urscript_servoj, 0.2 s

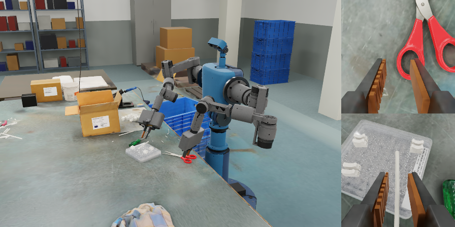R joints -10 108 -50 -126 -48 -141, 523 95 80, 53 47 -71, 66 -75 0, 16. L joints -5 22 -115 -99 76 14, 366 331 52, 14 -28 -95, -88 -48 1, 21. Camera 942 1678 811, -32 -88 -34, -94 34 0
servoj([-0.1708, 1.8856, -0.8811, -2.1929, -0.8354, -2.4641]) # right
rq_move(194) # right
servoj([-0.0952, 0.3917, -2.0046, -1.7252, 1.3256, 0.2506]) # left
rq_move(178) # left

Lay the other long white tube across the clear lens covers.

servoj([-0.1785, 1.8255, -0.9511, -2.2212, -0.8468, -2.4301]) # right
rq_move(200) # right
rq_move(180) # left
